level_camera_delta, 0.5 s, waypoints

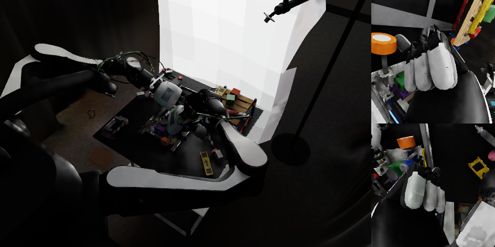R 32 834 631, 31 89 -33, 82 -42 -38, 79, tips 33 122 72, 35 19 80, 23 74 6, 39 72 -7, 54 70 -19. L -57 868 811, -6 100 -7, 83 1 -56, 32, tips 36 -102 74, 36 -44 77, 19 -74 13, 34 -73 -1, 49 -73 -14. Camera 899, 0 77 64, 100 0 0

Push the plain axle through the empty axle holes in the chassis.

R500500500500500500506t500500500i500500500 L495501492499500498468t500500500i500500500l500500500
